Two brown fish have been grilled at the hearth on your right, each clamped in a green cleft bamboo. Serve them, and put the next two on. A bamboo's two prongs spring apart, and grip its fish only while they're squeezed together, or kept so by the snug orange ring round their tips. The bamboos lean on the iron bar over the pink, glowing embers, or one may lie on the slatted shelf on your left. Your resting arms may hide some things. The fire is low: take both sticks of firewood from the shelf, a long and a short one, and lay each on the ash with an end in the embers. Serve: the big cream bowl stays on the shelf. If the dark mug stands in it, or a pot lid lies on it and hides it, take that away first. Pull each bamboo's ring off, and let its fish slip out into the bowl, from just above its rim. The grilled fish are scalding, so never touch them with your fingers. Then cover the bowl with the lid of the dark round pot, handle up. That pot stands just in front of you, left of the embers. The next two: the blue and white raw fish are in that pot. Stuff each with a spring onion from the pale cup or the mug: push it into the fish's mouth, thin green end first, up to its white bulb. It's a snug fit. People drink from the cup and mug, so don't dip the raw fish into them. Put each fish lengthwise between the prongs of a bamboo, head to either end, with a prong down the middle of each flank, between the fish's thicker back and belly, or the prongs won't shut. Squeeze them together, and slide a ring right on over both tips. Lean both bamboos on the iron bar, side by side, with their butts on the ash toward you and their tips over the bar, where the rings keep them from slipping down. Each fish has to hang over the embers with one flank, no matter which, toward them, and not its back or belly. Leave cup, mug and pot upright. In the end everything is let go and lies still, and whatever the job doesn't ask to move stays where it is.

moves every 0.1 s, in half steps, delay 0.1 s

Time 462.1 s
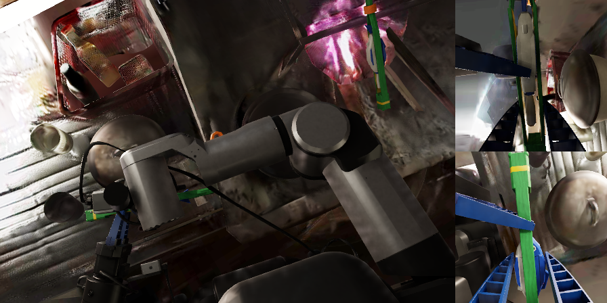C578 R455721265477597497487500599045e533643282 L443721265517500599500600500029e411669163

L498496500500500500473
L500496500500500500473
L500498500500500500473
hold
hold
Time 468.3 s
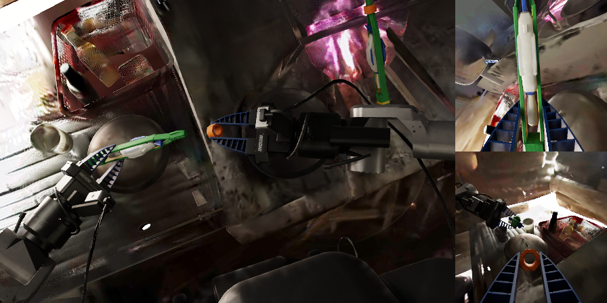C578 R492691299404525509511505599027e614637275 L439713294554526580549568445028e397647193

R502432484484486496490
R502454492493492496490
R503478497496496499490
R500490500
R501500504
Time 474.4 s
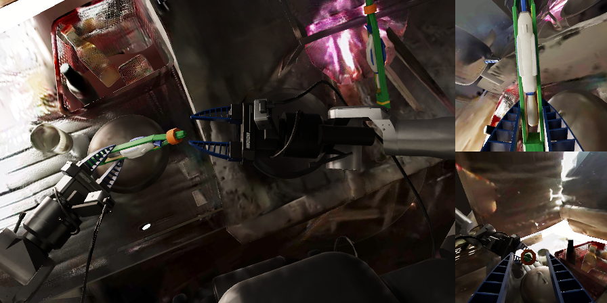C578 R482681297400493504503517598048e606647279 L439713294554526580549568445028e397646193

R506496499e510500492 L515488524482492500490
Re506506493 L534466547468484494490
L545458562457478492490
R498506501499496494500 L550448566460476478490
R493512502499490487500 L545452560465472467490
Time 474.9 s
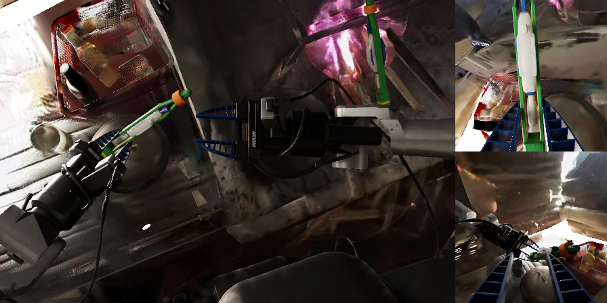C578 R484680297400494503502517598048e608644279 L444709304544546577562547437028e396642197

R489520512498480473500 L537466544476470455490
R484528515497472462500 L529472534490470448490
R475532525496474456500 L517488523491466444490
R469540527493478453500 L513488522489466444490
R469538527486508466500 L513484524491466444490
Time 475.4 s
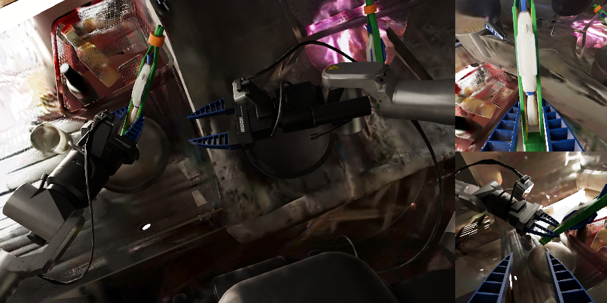C578 R480689299404523483489527596048e598633286 L451702314541542581589502454028e400654198

R471536528480538479500 L517484525493466445490
R479534509475550492500e544564480 L517484523491466444490
R484524506478554499500e563618462 L515484522491466444490
R488520505477552501500 L515480522494468447490
R488516507479550503500 L516484520493470451490
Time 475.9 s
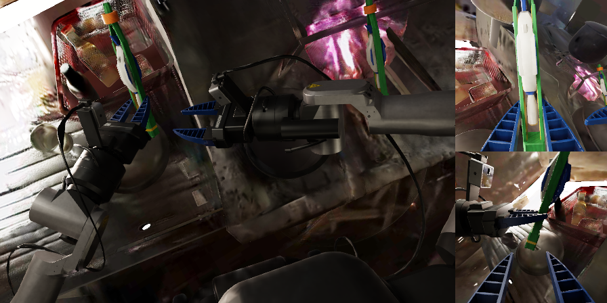C578 R474698306408537512528542586048e598641285 L455699321532531589587453485028e413679194

R491510504485536503500e505620444 L511486515494478464490
R495506503489524503500e496582458 L510488511498486475490
R499500504495512503500 L503492505501494488490
L504496501
R501498504 L502496500e510506500
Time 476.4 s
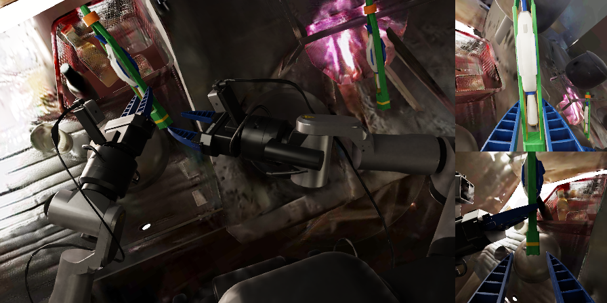C578 R472700306412538529546550574048e600663275 L456697324526527593574433499028e426690194

Le510506502
hold
hold
hold
hold
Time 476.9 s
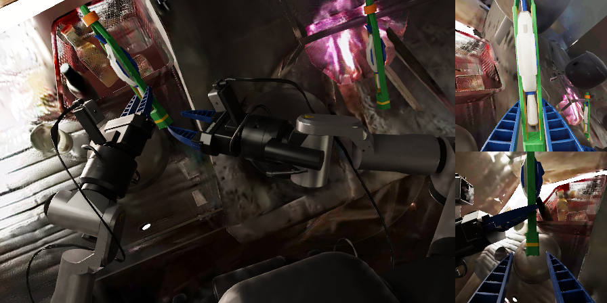C578 R472700307412538529546550573048e599664275 L456697324526527593574433498028e427691194

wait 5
R488510505
R479518511
R462522513
R451522517
R454518513
R462514511
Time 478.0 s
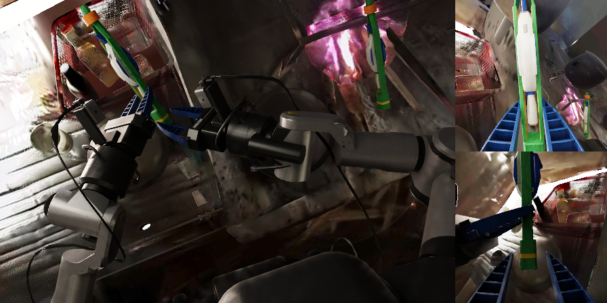C578 R464705310412538530547550573048e593667277 L456697324526527593574433498028e427691194

R480506505502498499460
R492500500502498500460
R498498500500500500465
R500500500500500500476
R500500500500500500476
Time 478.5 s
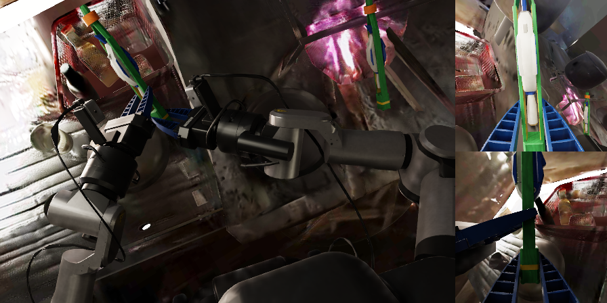C578 R461706311412538529546550573024e588668278 L456697324526527593574433498028e427691194

R500500500500500500476
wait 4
L500500500500500500522
L500500500500500500522
L500500500500500500518
hold
hold
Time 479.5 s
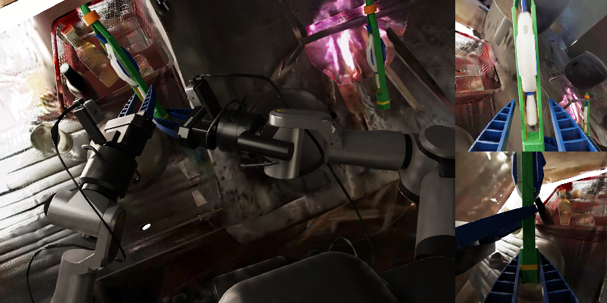C578 R461706311412538530546550573024e588668278 L457696324526527593574433498048e427691194

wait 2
L497498489
L493494478
L485490459
L482488446
R517500504500502498490 L485492453
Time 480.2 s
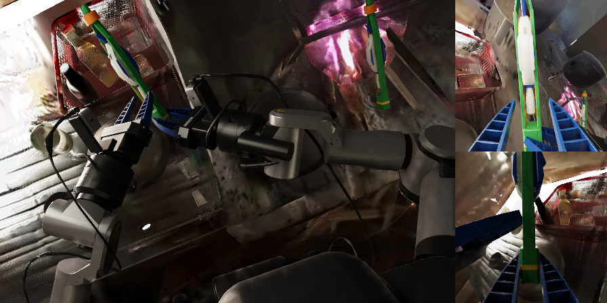C578 R461706311412538530546550573024e589668278 L455694318527526593574433498049e425690190

R533502508503504495490 L490494467
R566502518504510491490 L494496482
R591502524504514491490 L497500495
R616504530507518487490 Le508506500
R628506531506520485490
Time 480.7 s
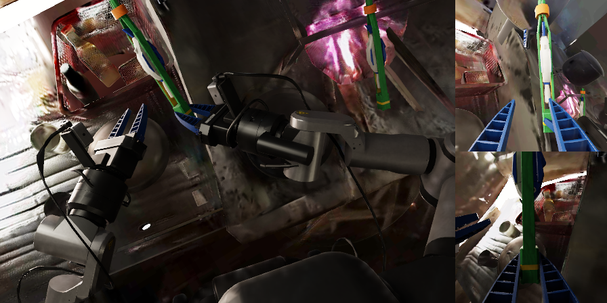C578 R476707315418543538556544571024e599665274 L453693312526526593574433498049e423688183

R632506532506520485490
R632506532508520483490
R633508530508520483490
R633508530506518485490
R635508531506520483490
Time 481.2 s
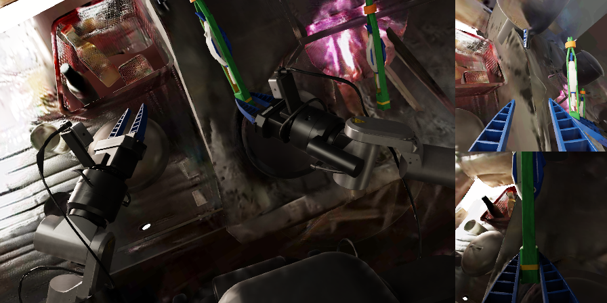C578 R510709324433551554573531561024e618656264 L453693312526526593574433498049e424689183

R634508532508520483490
R634516524506518483490
R637524519506520483490
R632536505506518485490
R631548493504518484490
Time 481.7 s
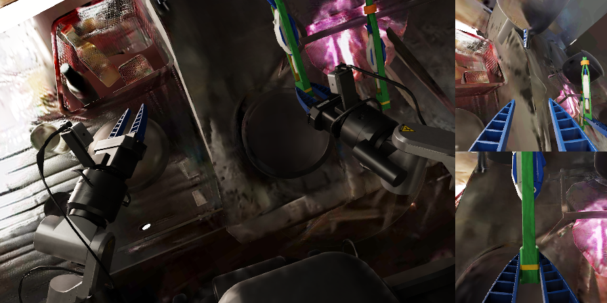C578 R544713331451554568586516549024e630644251 L453693312526526593574433498049e424689183

R630564482503518486490
R622570474503516488490
R620580465501518488490
R616578464503516488490
R583578489502512492490
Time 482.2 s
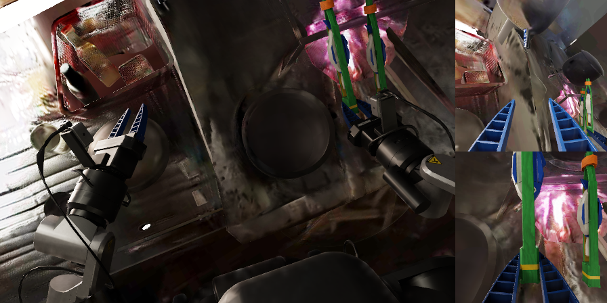C578 R575729325467556576593503538024e634648233 L453693312526527593574433498049e424689183

R557576518501510494490
R516548535
R493530535
R488510524
R493502511
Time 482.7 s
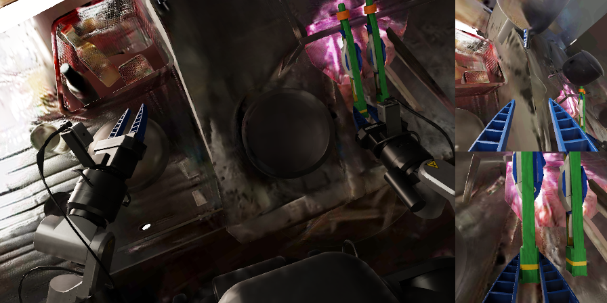C578 R584742329473556578595500532024e630660228 L453693312526527593574433498049e424689183

hold
hold
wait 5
R500512500
R502524499501502502490
R502530499
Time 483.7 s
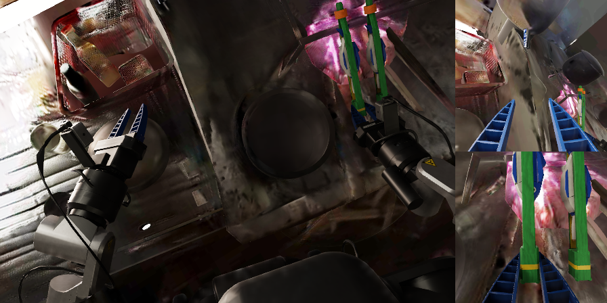C578 R583744330473556578595500533024e629662229 L453693312526527593574433498049e424689183

R504528501
R501514502
R501502502
hold
hold
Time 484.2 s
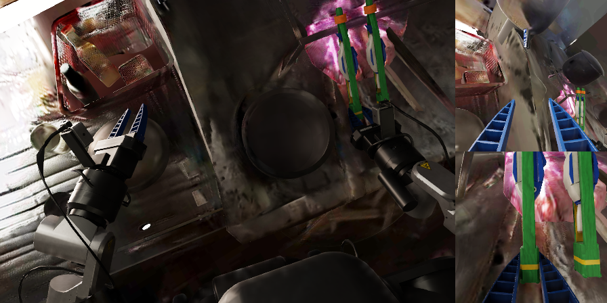C578 R583749330473555579595501532024e627667227 L453693312526527593574433498049e424689183

hold
hold
R502500500500500498522
R502500500500500498522
R500500500500500500518
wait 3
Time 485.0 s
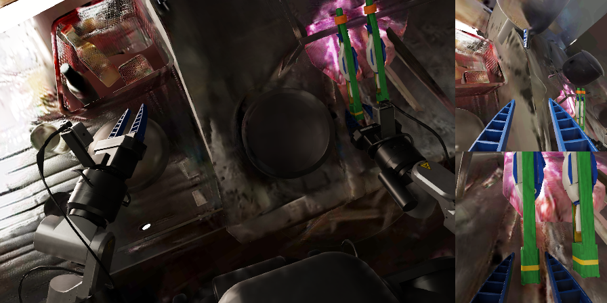C578 R583749330473555579595500532044e627666227 L453693312526527593574433498049e424689183

hold
R505492489
R507486479
R514476460
R519468447
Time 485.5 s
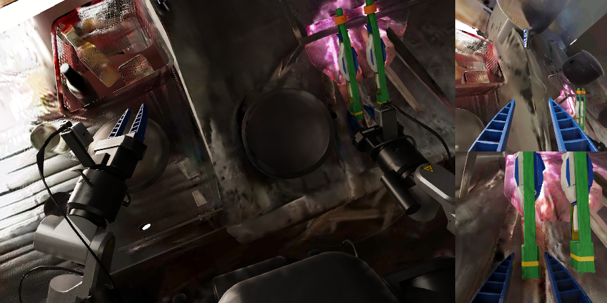C578 R584746327473555579595500532044e628665224 L453693312526527593574433498049e424689183

R518474453
R515482464
R507490481
R504498493
hold
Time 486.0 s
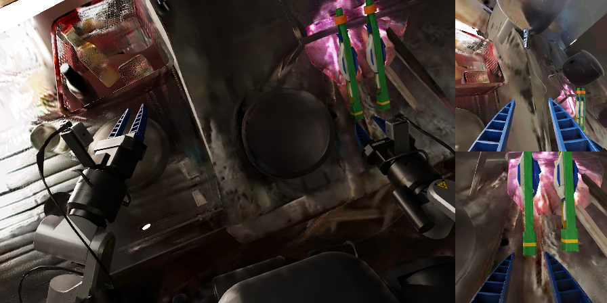C578 R587741319473555579595500532044e630659217 L453693312526527593574433498049e424689183

hold
hold
hold
hold
hold
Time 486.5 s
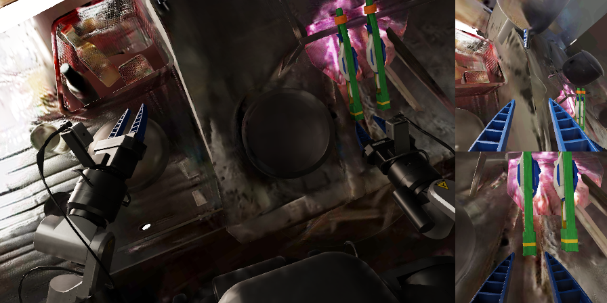C578 R587741319473555579595500532044e631659217 L453693312526527593574433498049e424689183

hold
hold
hold
hold
hold
